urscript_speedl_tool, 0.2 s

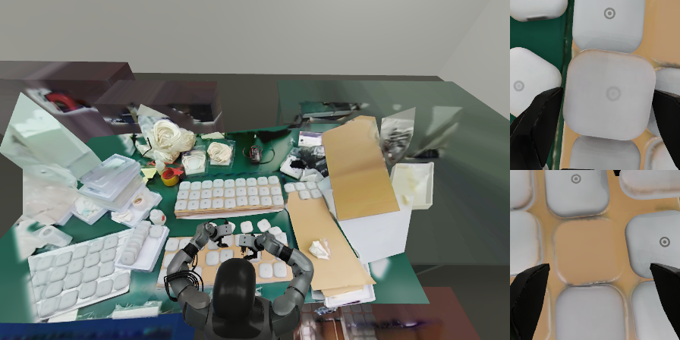R -40 970 320, -59 81 2, 7 3 100, 74. L -139 981 374, 50 86 5, 12 -1 -99, 65. Camera 1029, 1 76 65, 100 -1 0

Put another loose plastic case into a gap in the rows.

speedl(in_tool([-0.048, 0.058, -0.052, -0.16, -0.04, 0.33]), a=5) # right
rq_move(22) # right
speedl(in_tool([-0.017, 0.000, 0.035, 0.04, -0.21, -0.08]), a=5) # left
rq_move(86) # left
